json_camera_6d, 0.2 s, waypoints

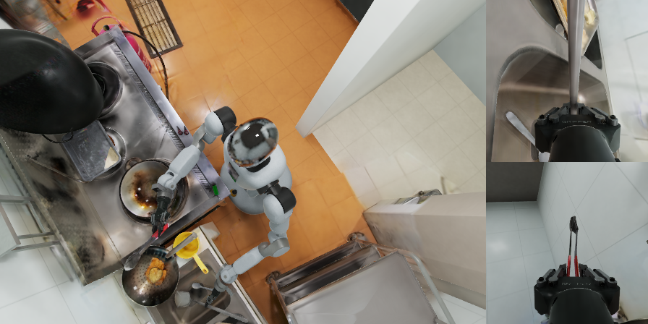R -403 341 1168, 0 78 -62, -93 23 28, 25. L -220 867 1516, -48 81 33, -47 8 -88, 14. Camera 1754, 0 -19 -98
{"right": {"position": [-0.403, 0.341, 1.168], "rotation": [-0.362, -0.577, -0.732, -0.932, 0.227, 0.282], "gripper": 0.025}, "left": {"position": [-0.220, 0.867, 1.516], "rotation": [0.738, 0.580, -0.345, -0.473, 0.081, -0.877], "gripper": 0.014}}

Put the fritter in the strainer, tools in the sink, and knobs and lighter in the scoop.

{"right": {"position": [-0.394, 0.339, 1.156], "rotation": [-0.585, -0.512, -0.629, -0.811, 0.375, 0.449], "gripper": 0.000}, "left": {"position": [-0.218, 0.868, 1.534], "rotation": [0.736, 0.584, -0.342, -0.478, 0.091, -0.874], "gripper": 0.040}}
